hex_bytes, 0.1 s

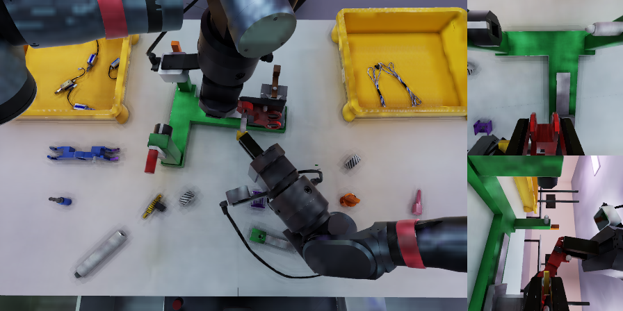R 21 482 179, -61 0 79, -1 -100 -1, 6. L -34 448 249, -19 98 1, 13 1 99, 28. Camera 602, 0 96 29, 100 0 0

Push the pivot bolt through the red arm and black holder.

7FA801804800800800FFF800800800800800800FFF
